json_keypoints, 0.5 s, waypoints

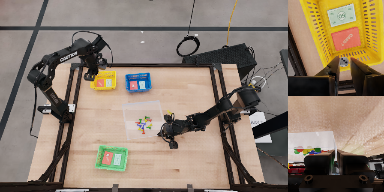R -96 -74 32, -12 77 -63, -99 -13 2, 2. L 250 293 109, -1 0 -100, -99 17 1, 10. Camera -315 5 1036, 41 1 -91, 1 -100 -1
{"right": {"points": [-81.4, -165.5, 107.9, -84.7, -72.0, 31.9, -106.9, -75.0, 32.5]}, "left": {"points": [251.2, 293.0, 229.1, 235.9, 295.7, 109.2, 265.0, 290.7, 109.0]}}

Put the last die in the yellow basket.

{"right": {"points": [-81.0, -165.5, 107.8, -85.6, -72.1, 31.9, -105.5, -74.8, 32.4]}, "left": {"points": [251.4, 292.4, 196.8, 240.8, 294.3, 76.8, 260.5, 290.9, 76.7]}}
